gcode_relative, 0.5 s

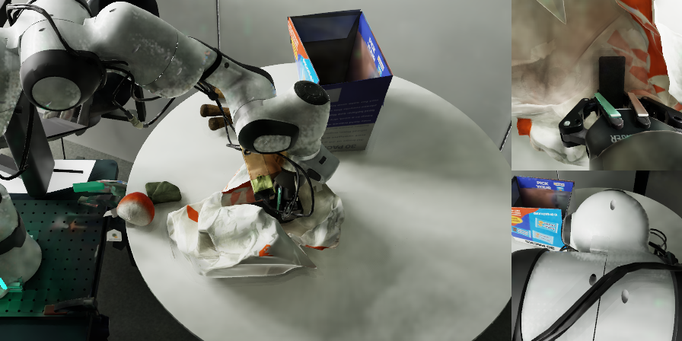R 587 108 22, -13 -3 -99, -25 97 0, 47. Camera 548 -777 1179, -1 65 -76, 100 3 1

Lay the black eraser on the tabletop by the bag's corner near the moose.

G91 G1 X0.8 Y-3.8 Z27.4 A-0.3 B0.4 C0.7 S6.3
